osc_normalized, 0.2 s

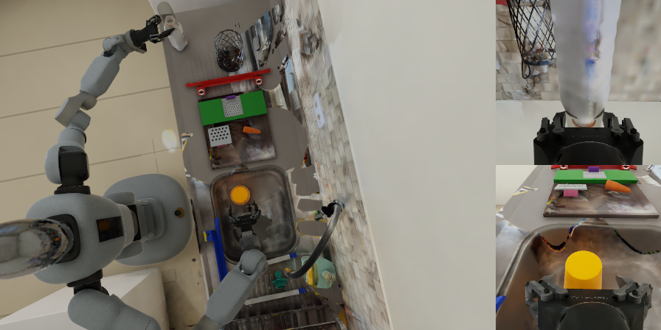R 523 -7 -6, 1 77 -64, 100 -1 0, 97. L 390 746 185, 90 -1 43, 1 100 0, 57. Camera 537 16 1456, 3 9 -100, 98 -19 1

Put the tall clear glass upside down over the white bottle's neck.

[0.000, 0.000, 0.000, 0.000, 0.000, 0.000, -0.93, -0.001, -0.003, -0.024, 0.003, 0.003, -0.002, 0.69]
